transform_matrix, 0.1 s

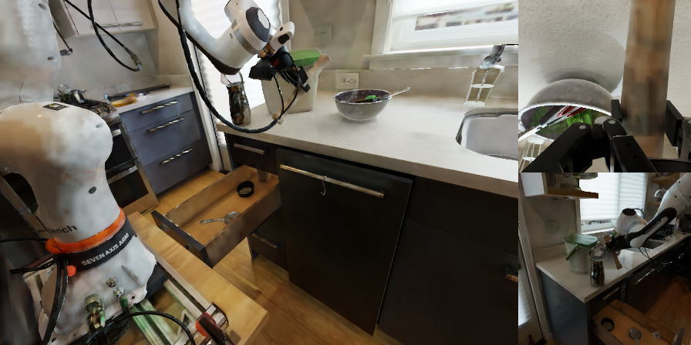R 722 -39 133, 54 -29 -79, 42 91 -5, 39. Camera -18 -499 312, 61 61 -51, 65 -75 -13
matrix: -0.731 0.417 0.540 0.722 0.300 0.908 -0.293 -0.039 -0.612 -0.053 -0.789 0.133; gripper: 0.039

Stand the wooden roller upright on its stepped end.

matrix: -0.573 0.503 0.647 0.702 0.303 0.863 -0.404 -0.050 -0.762 -0.036 -0.647 0.155; gripper: 0.000
